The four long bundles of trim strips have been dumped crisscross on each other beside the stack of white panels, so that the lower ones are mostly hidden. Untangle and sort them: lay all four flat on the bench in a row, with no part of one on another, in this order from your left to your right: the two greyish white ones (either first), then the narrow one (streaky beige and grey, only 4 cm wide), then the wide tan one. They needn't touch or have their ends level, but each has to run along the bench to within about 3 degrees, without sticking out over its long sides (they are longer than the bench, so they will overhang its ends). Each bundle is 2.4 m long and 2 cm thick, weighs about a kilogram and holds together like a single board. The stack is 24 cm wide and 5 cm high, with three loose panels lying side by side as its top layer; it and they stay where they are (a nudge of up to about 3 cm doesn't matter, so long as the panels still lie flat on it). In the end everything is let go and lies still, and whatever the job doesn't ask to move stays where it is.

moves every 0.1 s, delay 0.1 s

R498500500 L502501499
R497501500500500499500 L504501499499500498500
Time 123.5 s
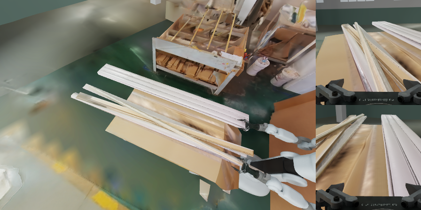C559 R735785360411533532534500594102e884776300 L679777260423519561562501578102e815774170

R492501499499500497500e497499520 L509502497498500495500e494494483
R488501498498500496500e494500526 L512501495498500495500e493492477
R482500497499500495468 L519504494497501493466
R479502497498500494468 L524506494496501490466
R473501496497500494477e470504522 L526503491495501489476e495491479
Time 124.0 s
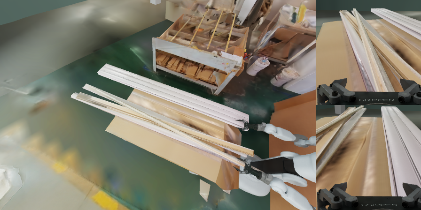C559 R728786359414541532535500594076e879775311 L687780257427533560562497578075e810769160

R470500496497500493494e470498542 L530503490495501487493e463468438
R468500495498500491500 L533505489494501486500
R468500497499500491500 L536509489492502485500e443446435
R479502500501499493500e476475561 L525505494495502491500e465464465
R478502499500499493500e470475547 L523503494496502492500
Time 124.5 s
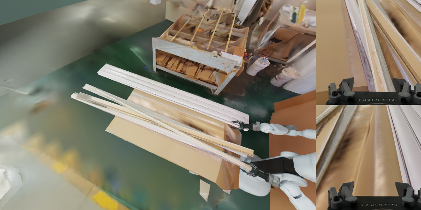C559 R714787357421553530536502593071e863769336 L701783251438555556561490578069e793753137

R473503497498500492500 L531508491495501487500
R478497501501500495500 L522503493496501491500e473470482
R478500500500500494500e467475528 L521503493496501491500e476473486
R473504497497500491500e457467531 L529507490494501487500
R477496505500500495500 L521503494496501492500
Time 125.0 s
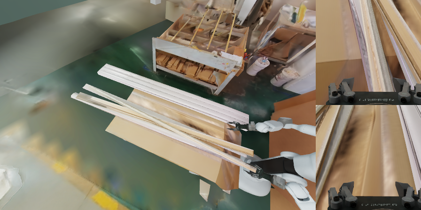C559 R702789354429565526536502593071e847758352 L715788246453573551559482579069e782740129

R478498503500500494500 L520502494496501492500e481476492
R474505497497500491500 L530507489495501486500e475469490
R477497500499500495500 L519503491496501492500
R478499503500501494500 L519504492496501492500
R474504498498501491500e458465507 L529507490495501487500e477472496
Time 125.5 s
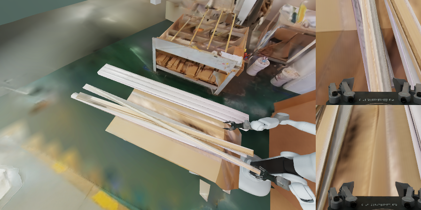C559 R691790354437574523537502593071e828745358 L728791242469583545556478580069e773730127

R477498500499500495500 L519504493496501491500e475466495
R477497504500501495500 L519505491495501491500
R474504499498501492500e459462497 L530508489494500486500
R477498500499501494500e467465499 L519505492496500491500e485480500
R479497507500501495500 L517505492497501492500e485476499
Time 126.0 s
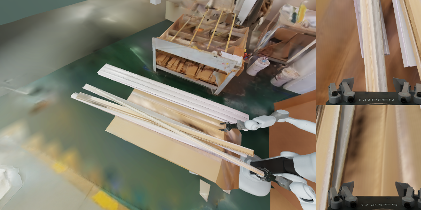C559 R679790351446582520537502593071e810730358 L740794238487591539552473581069e765721126

R479502503499501494500 L523507489495501489500
R481499501499501495500 L518505492496500492500
R485499503500501495500e475468491 L513504495497500494500e492491502
R487500504500501496500e477469490 L514504495497500493500e491489502
R487498505501501497500 L510504495498500494500
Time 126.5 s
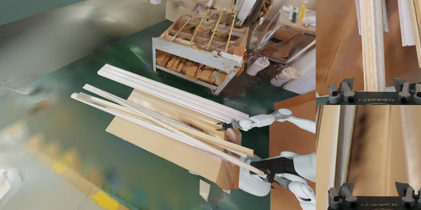C559 R670791350454587517538502593071e797716354 L751797234502595533549471582069e761715127

R491499505 L507503496498500497500
R493500502500500498500e488482492 L506502496498500497500
R494500501499500498500e488479492 L508502498499500497500e496494501
R492497506501501498500 L506502497499500497500e495492501
R493499504 L506502497499500497500
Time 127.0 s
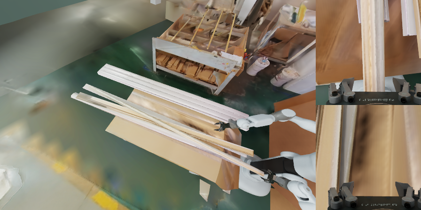C559 R666791351457589517538501592071e790708350 L754798232508595530547470583069e759714127

R496499502 L503501499
R497499502500500499500e493487494 L503501498499500498500
R497499500e491484492 L504502498
R496497504 L502502499e496495501
R498499504 Le496495501
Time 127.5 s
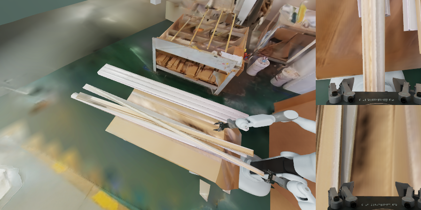C559 R665791351458589517538500592071e787703346 L756798231511595529546469583069e759712127

R499499502
hold
hold
L505504499504500497500
L509508498508500494500
L511517494508500494500
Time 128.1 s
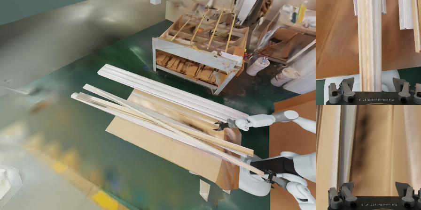C559 R664791351458589517538500592071e787702346 L758800232515592536545462581069e759708126

Re497492497 L512522497509499494500
Re497490497 L512524500505499496500
R500499502 L507524502
L505516506
L503512504
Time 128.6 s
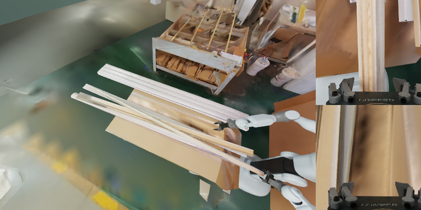C559 R664790351458589517538500592071e786700346 L763810234519588543542453577069e760705125

L501507501499500499460
Re498494497 L501503500499500499460
Re498494497 L499500500500500500460e497496501
L500500500500500500460e497495501
L499500499500500500460
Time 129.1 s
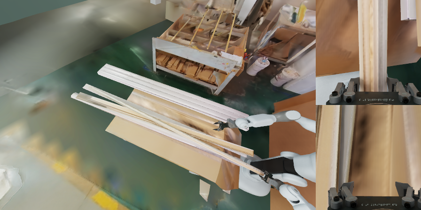C559 R664791351458589517539500592071e786699345 L763812234519588543542453578047e760708125

L500500500500500500460
L500496500
L500493500
L500486501
L500481501
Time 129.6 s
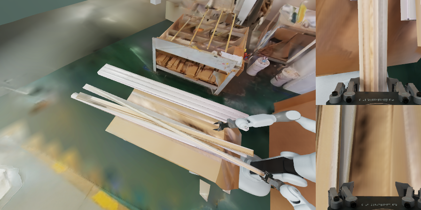C559 R664791351458589517539500592071e786699345 L763809234519589542542454578047e760707125

L502479504
R500501500e497494496 L503478508
Re497493496 L507482516
R500500503 L510487522501499501490
L513491531
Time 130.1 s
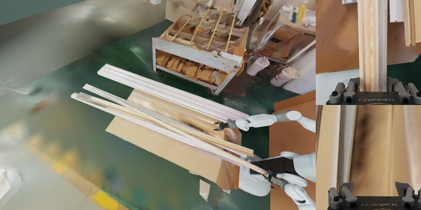C559 R664791351458589517538500592071e785697345 L765801238519589542541454579047e759709127

L515495534501499500490
R500502500 L511497526e491531517
R500501500499500499500 L511497526e489526520
L513498530500499500490
R500501501 L514497530
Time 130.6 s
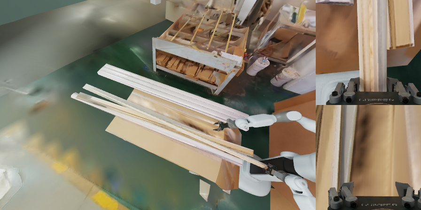C559 R664791351459590517539501592071e785697344 L772801253518589542539454580047e756729137

L513498528
Re498494497 L515499532500499499490
Re498494497 L514498529e487520531
R499499502 L513499528e484514530
L514501530500500500490
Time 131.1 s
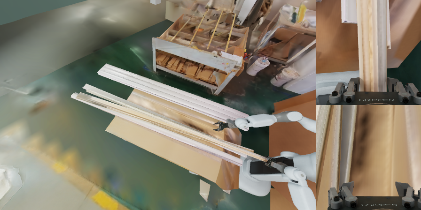C559 R664792351459590517538500592071e784696343 L778800267517589543536454581047e753745153

L514499528
L514499527500499500490
R500501499 L515499531e482506538
L514499528e478497533
L511501524500500500490
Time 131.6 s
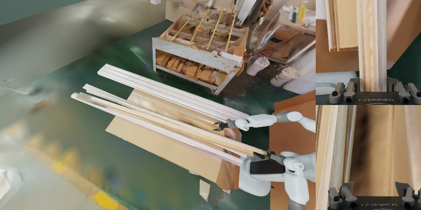C559 R664792351459590516538501592071e784696343 L785800282517589543534454582047e748752171

R499500500 L511500523
L510500520500500500490e485495526
L507500514e480487519
L505500511
L505500510500500500490
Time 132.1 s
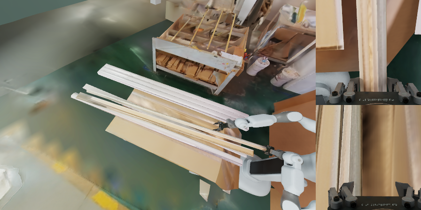C559 R664792351459590516538501592071e784696343 L789800291517589543532454583047e742751183

R501501499 L505500509e487489513
Re498495498 L504501507e483484512
Re498495497 L502501506
L501500504
L502499505e488488509
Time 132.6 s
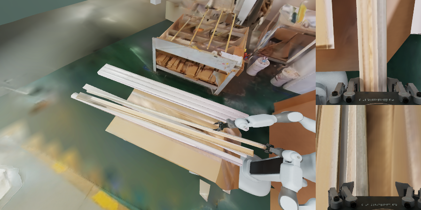C559 R664792351459590517538500592071e784695342 L791800295517588543531453583047e739749188

L502499506e486485512
L502500505
L501500502
hold
hold
